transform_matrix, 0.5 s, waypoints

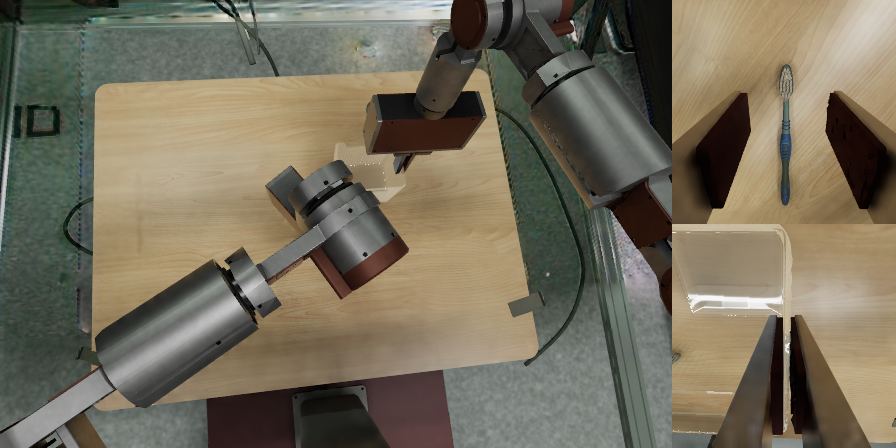R 510 -136 111, -18 4 -98, 1 -100 -4, 2. L 400 22 91, 0 -1 -100, -81 -58 1, 38. Base. Camera 297 53 749, 18 -11 -98, -10 -99 9
right matrix: 0.984 0.007 -0.179 0.510 0.015 -0.999 0.040 -0.136 -0.179 -0.042 -0.983 0.111; gripper: 0.002
left matrix: 0.585 -0.811 0.000 0.400 -0.811 -0.585 -0.010 0.022 0.008 0.005 -1.000 0.091; gripper: 0.038
base: 0.000 0.000 0.000

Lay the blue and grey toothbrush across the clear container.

right matrix: 0.984 0.008 -0.180 0.510 0.015 -0.999 0.039 -0.136 -0.180 -0.041 -0.983 0.111; gripper: 0.000
left matrix: 0.585 -0.811 0.000 0.400 -0.811 -0.585 -0.010 0.025 0.008 0.006 -1.000 0.056; gripper: 0.035
base: -0.001 0.001 0.001
